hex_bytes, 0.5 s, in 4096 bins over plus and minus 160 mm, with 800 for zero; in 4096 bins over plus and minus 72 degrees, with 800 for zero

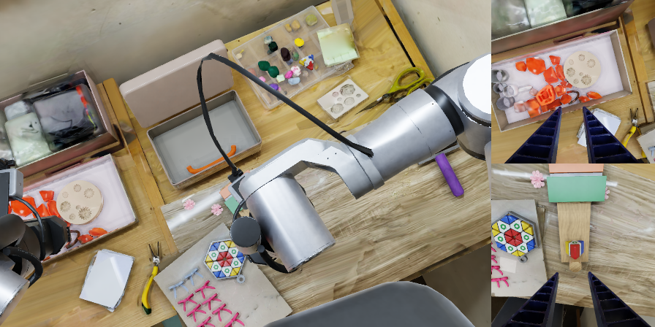R 61 879 66, 0 100 1, 78 0 62, 42. L -329 845 84, -6 94 34, 99 0 15, 30. Camera 957, 0 97 22, 100 0 0

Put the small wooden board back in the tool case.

7EB81087A7FF80180597C800800800800800800B68
